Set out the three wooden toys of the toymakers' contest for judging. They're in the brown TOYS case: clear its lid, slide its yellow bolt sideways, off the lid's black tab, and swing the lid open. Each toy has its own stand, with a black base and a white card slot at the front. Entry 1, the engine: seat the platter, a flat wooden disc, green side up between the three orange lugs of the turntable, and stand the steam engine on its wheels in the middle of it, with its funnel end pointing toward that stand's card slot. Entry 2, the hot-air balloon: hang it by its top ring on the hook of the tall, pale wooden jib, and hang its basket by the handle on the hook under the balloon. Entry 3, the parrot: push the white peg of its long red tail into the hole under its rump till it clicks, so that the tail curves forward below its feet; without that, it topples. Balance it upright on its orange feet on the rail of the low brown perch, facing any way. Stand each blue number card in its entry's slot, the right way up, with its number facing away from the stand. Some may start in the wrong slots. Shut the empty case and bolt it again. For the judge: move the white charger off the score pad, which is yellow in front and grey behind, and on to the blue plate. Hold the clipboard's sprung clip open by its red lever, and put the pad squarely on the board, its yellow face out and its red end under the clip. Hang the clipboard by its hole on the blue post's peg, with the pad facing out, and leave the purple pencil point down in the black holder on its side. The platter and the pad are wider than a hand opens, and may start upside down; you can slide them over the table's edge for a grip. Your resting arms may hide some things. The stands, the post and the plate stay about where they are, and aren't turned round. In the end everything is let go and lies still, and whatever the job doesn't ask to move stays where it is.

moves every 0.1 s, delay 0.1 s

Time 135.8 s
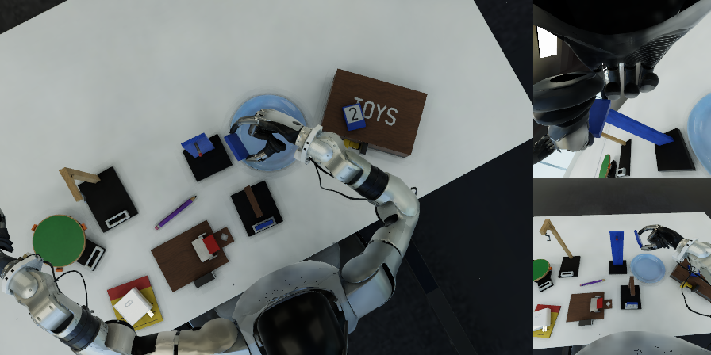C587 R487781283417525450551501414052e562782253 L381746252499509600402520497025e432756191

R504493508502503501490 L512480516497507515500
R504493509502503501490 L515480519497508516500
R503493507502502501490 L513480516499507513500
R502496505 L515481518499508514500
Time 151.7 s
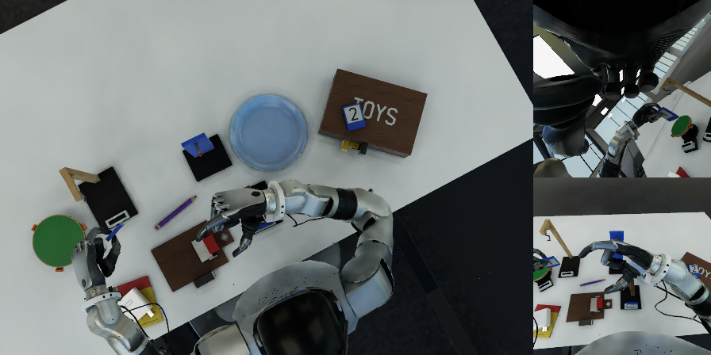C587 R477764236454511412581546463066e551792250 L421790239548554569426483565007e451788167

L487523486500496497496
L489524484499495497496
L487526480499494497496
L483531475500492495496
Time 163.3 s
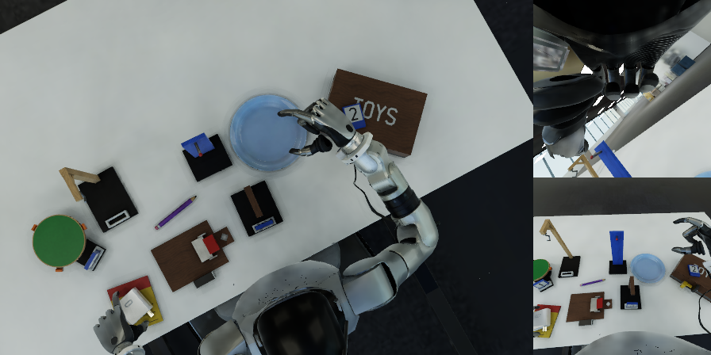C587 R509772288406527481530547417066e573787240 L423828195519597518431500572076e469782149

L502500503
L502500503
L502500503
L502500503
L502500503
L501500502
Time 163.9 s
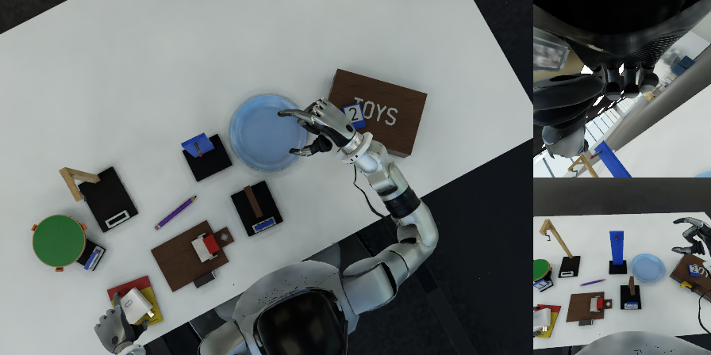C587 R509772288406527481530547417066e573787240 L423828195519597518431500572074e469782149

L500500502500501500460
L500500501500500500460
L500500500500500500460
L500500500500500500460
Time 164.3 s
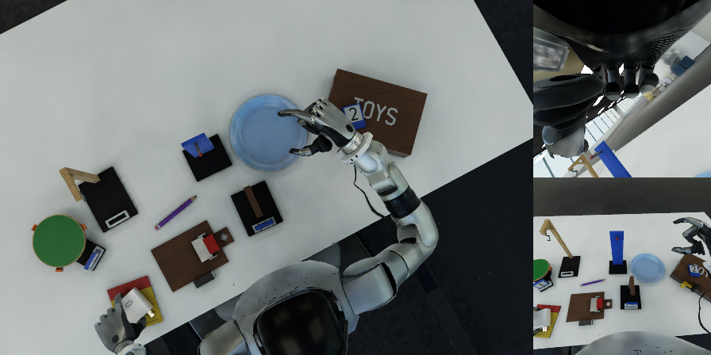C587 R509772288406527481530547417066e573787240 L423828195519597518431500573060e469782149

L500500500500500500460
L500498500
L500496500
L500489500
L499482500
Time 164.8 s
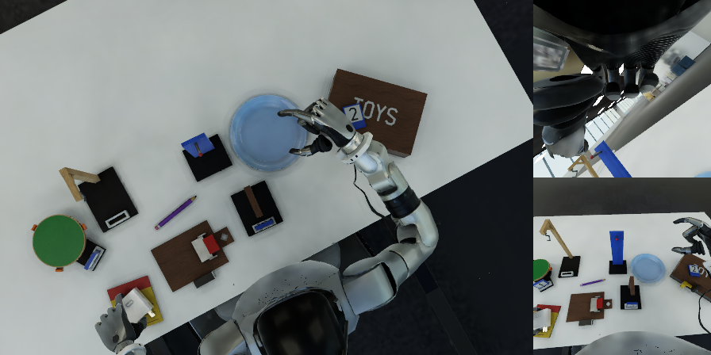C587 R509772288406527481530547417066e573787240 L424828195519596518432500573060e470782149

L498475500
L497472501
L497475501
L497480501
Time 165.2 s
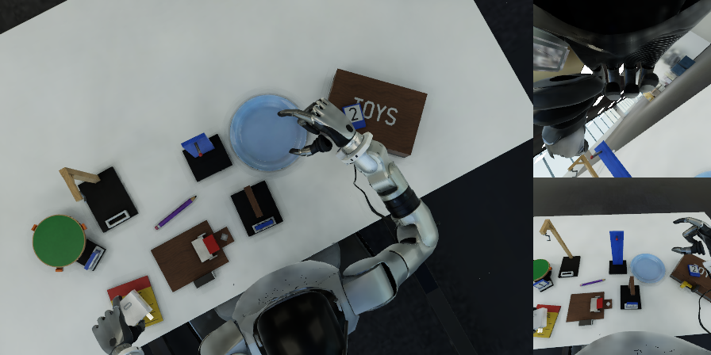C587 R509772288406527481530547417066e573787240 L424821195520596517432501573060e470779147

L498489500
L498494500
L498497500
L498497499
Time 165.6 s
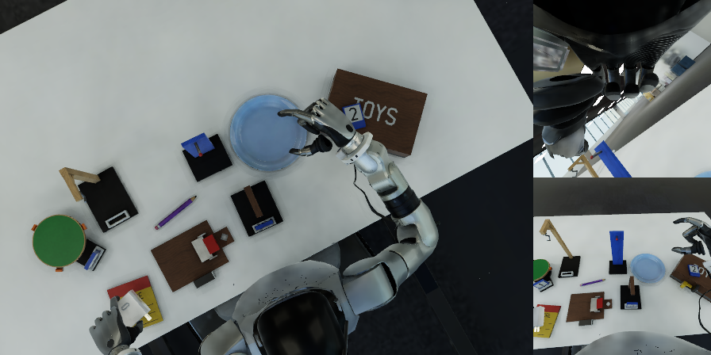C587 R509772288406527481530547417066e573787240 L424818195519596518432500573060e470778147

L498498499
L498498499
L498498500
hold
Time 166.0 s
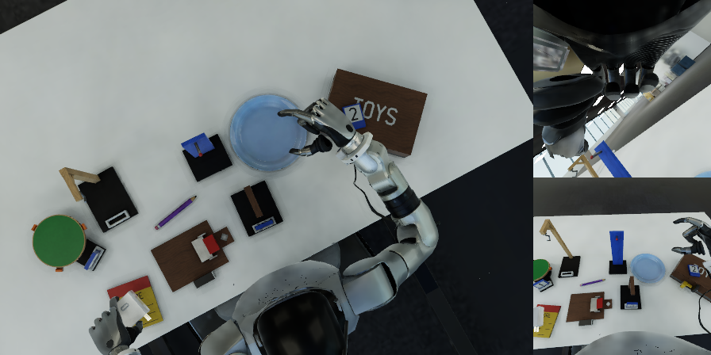C587 R509772288406527481530547417066e573787240 L424817195519596518431500573060e470777147

hold
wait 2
L502498507499502500490
L504495515499505500490
L508492528500509501490
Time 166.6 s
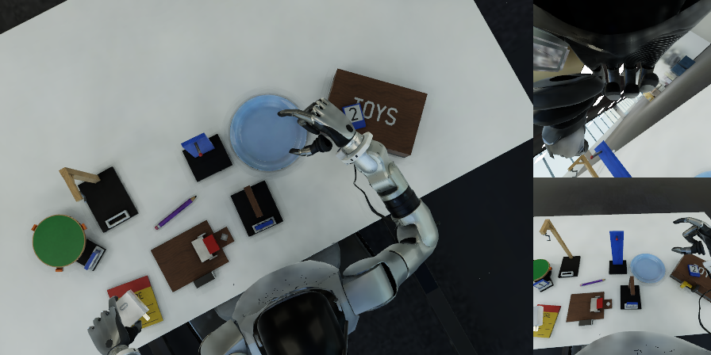C587 R509772288406527481530547417066e573787240 L423816196519597518432500573060e469778147

L511490536500511501490
L512490536500511501490
L513490535499511502490
L514490535499511502490
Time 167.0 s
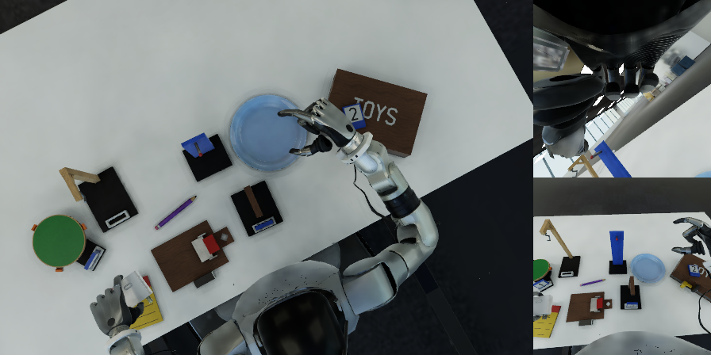C587 R509772288406527481530547417066e573787240 L426812208519597516442498581060e464779150

L516489537499512502490
L512492526499508501490
L513492524499508501490
L515490527500509501490
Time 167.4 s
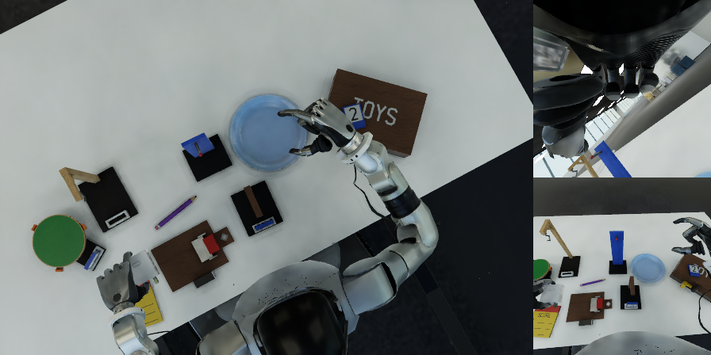C587 R509772288406527481530547417066e573787240 L431808219519597514452497588060e458781154

L519486535501512502490
L514492524500508502490
L516493522500507502490
L519491525500508502490
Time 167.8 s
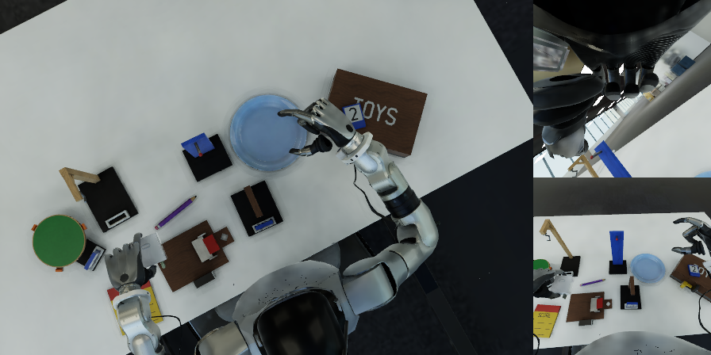C587 R509772288406527481530547417066e573787240 L436804229519597512462496592060e452782160

L523485532501511503490
L517491522500508502490
L518492519500507501490
L521490522500507502490
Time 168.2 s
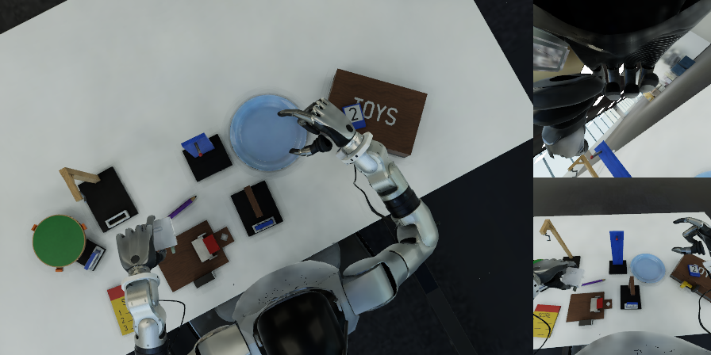C587 R509772288406527481530547417066e573787240 L443800238519598511472494596060e446784169

L526484529502509503490
L519491519501506502490e493507527
L521493517500506502490e496508528
L524490519501507502490
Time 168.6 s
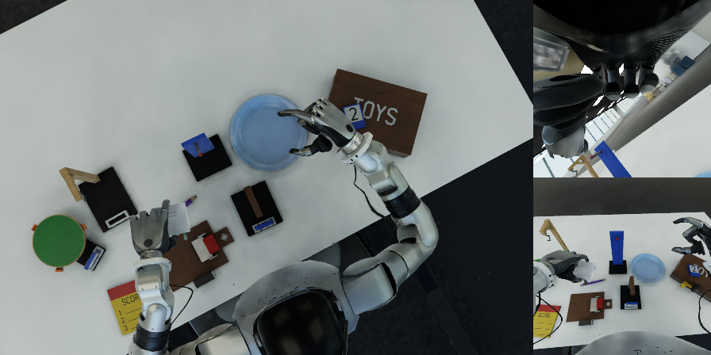C587 R509772288406527481530547417066e573787240 L449796245518598511480492598060e442785178

L530484526503509503490
L522491517502506502490
L524492516502505502490
L527491517502506502490
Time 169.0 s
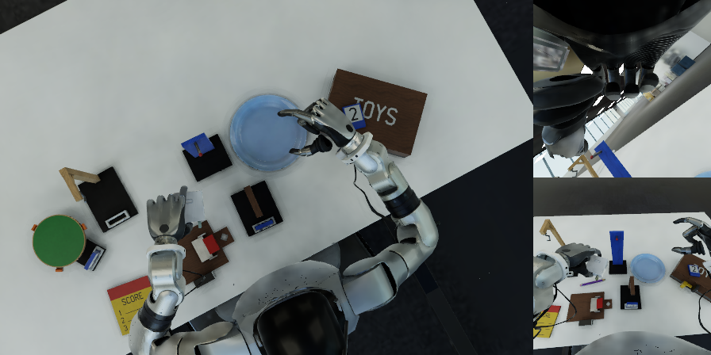C587 R509772288406527481530547417066e573787240 L458792252518598512489490599060e441786189

L534486523504508503490
L524491516502505503490
L525494515502504502490
L528493517502504502490
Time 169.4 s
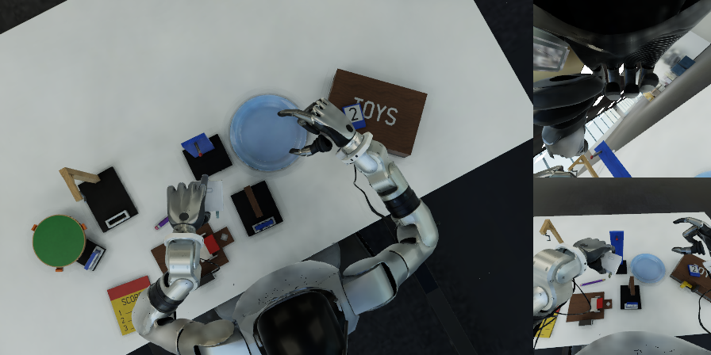C587 R509772288406527481530547417066e573787240 L468789257517598513497488599060e443786201

L536490521504506502490
L524493515503503503490
L525498515502503503490
L529499518502503503490
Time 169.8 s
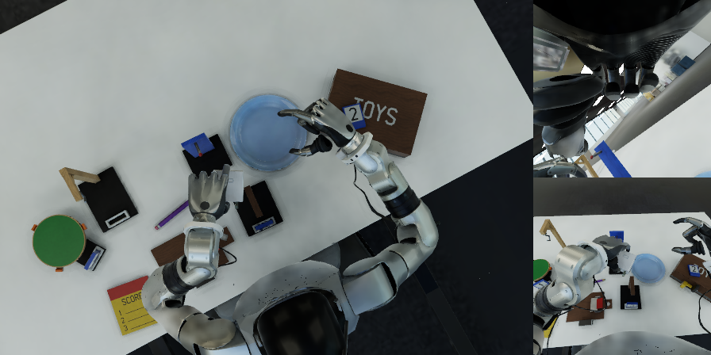C587 R509772288406527481530547417066e573787240 L477787262518597513502486599060e448787211

L538498522503505502490
L524498516503502503490
L522505517502502502490
L524510521502502502490
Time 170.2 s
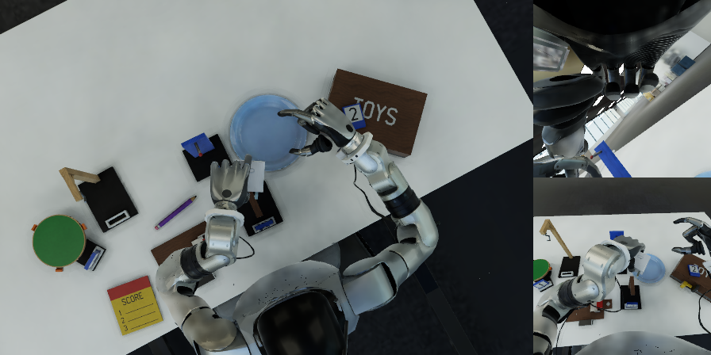C587 R509772288406527481530547417066e573787240 L487789268518598512506486599060e455788218

L531513525502504501490
L524518527501503502490
L517523527500503501490
L514527527499503500490
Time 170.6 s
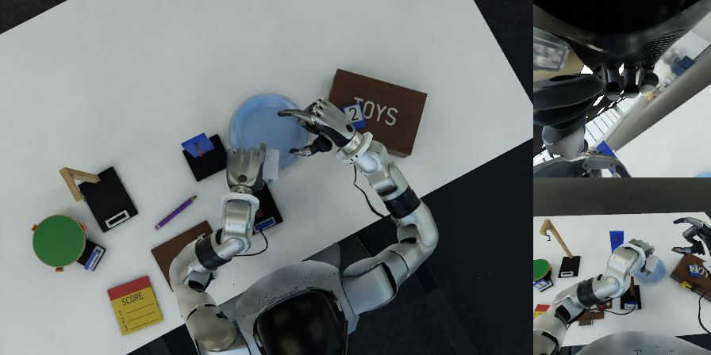C587 R509772288406527481530547417066e573787240 L495795275520597510507488599060e460789221

L509529526498503500490
L505530526498504499490
L501530526497503499490
L503517518499503499490
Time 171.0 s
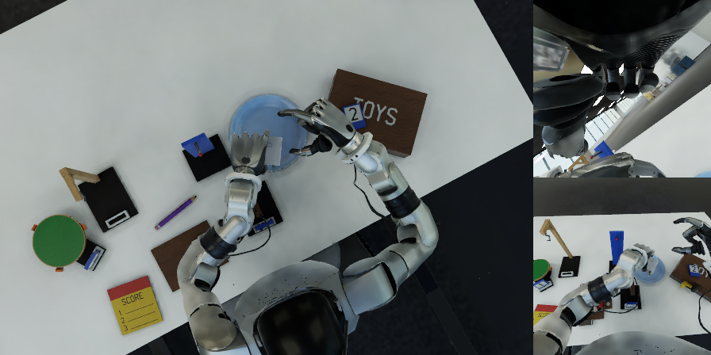C587 R509772288406527481530547417066e573787240 L496808283523597505508493599060e464790221

L501517517499503500490
L499517521500503500490
L498520522499504500490
L499517519499504499490
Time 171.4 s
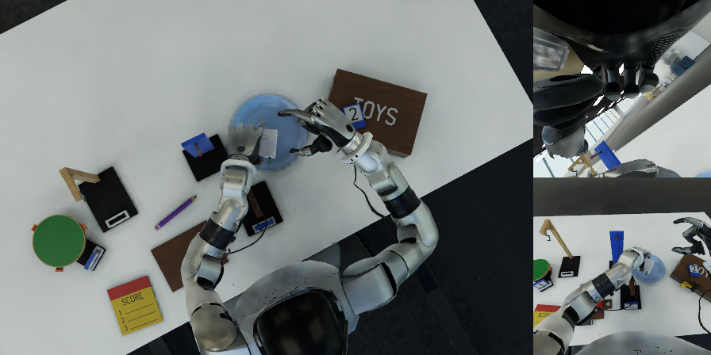C587 R509772288406527481530547417066e573787240 L494818288525597499508499600060e466790223

L500514515500504500490
L502510512501503500490
L504506511502503501490
L505502510503504501490
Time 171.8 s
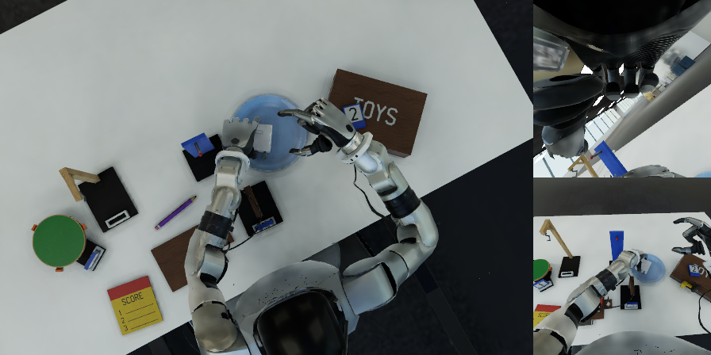C587 R509772288406527481530547417067e573787240 L491826291527596496508502600060e468788225

L507500508503504502490
L507499507503504502490
L508498507503504502490
L506500506502504502490
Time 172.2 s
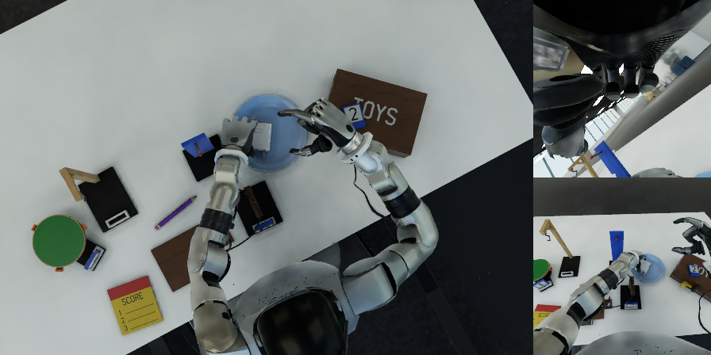C587 R509772288406527481530547417067e573787240 L491829293528596497508501600060e469787227

L505501504501503503490
L505503502501503503490
L504502500500503503490
L504502499499503503490
